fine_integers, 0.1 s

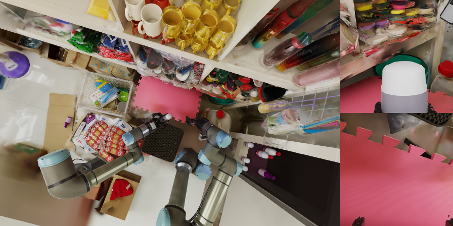R 386 -415 663, 42 32 -85, 0 94 35, 74. L 398 -250 619, 37 -83 -42, -92 -40 -4, 38. Camera 372 -226 1601, 6 -5 -100, -8 -100 4
38639,-41490,66302,1078,26739,4833,7393,39774,-24955,61899,18745,-12614,12231,3815

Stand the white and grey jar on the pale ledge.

37738,-33017,68008,-2457,26356,6448,7431,39781,-24950,61909,18736,-12629,12234,0
